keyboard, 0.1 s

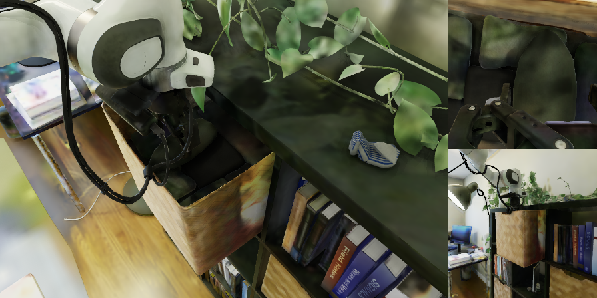R -108 519 459, -1 100 -2, -71 0 71, 87. Camera 778, 0 76 65, 100 0 0

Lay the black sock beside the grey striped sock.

> f3
